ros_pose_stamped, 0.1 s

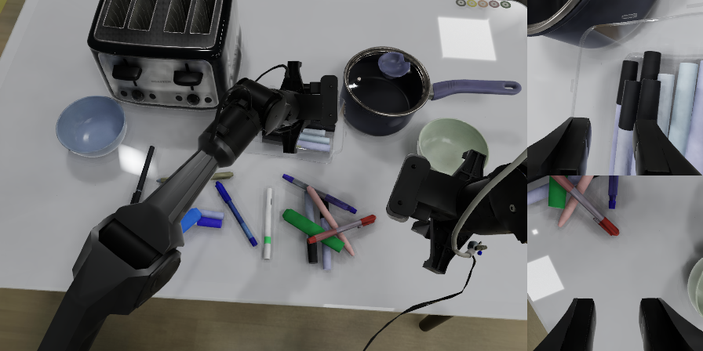R 294 -236 183, 24 5 -97, 90 -38 20, 26. L 538 -81 77, 51 -40 -76, -82 3 -57, 25. Camera 111 -14 692, 42 1 -91, 3 -100 0
right_pose: {position: {x: 0.2936, y: -0.2364, z: 0.1828}, orientation: {x: 0.824, y: 0.553, z: 0.113, w: 0.048}}
right_gripper: {position: 0.0260}
left_pose: {position: {x: 0.5376, y: -0.0806, z: 0.0772}, orientation: {x: -0.611, y: 0.713, z: -0.338, w: 0.069}}
left_gripper: {position: 0.0253}

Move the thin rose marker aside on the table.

right_pose: {position: {x: 0.2937, y: -0.2364, z: 0.1828}, orientation: {x: 0.824, y: 0.552, z: 0.114, w: 0.048}}
right_gripper: {position: 0.0269}
left_pose: {position: {x: 0.5386, y: -0.0814, z: 0.0846}, orientation: {x: -0.609, y: 0.710, z: -0.347, w: 0.067}}
left_gripper: {position: 0.0258}
